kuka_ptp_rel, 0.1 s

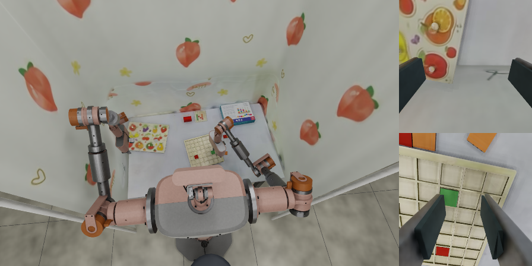R joints 135 -94 -121 -84 23 124 107, 392 -125 56, 0 0 -100, -93 -38 0, 33. L joints -42 93 102 -104 157 30 114, 455 419 105, 1 -2 -100, -100 -4 -1, 78. Camera -141 5 1346, 46 -2 -89, -8 -100 -2

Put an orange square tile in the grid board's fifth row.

R: PTP_REL {A1 -1.73, A2 0.69, A3 2.87, A4 -1.58, A5 -2.01, A6 0.54, A7 5.80}
R: GRIP(32.7)
